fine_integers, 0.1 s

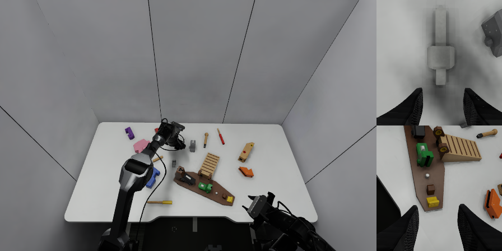R 150 -199 188, 60 43 -68, 76 -57 31, 36. L 498 111 63, 23 -12 -97, -47 -88 0, 38. Camera -101 59 970, 63 -2 -77, 0 -100 2
14990,-19856,18827,-24313,-14113,-12271,3642,49756,11080,6274,29615,-7433,3882,3823

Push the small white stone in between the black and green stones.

14165,-19854,19906,-23865,-11256,-13148,3590,49733,11271,6370,29579,-7378,3836,3706
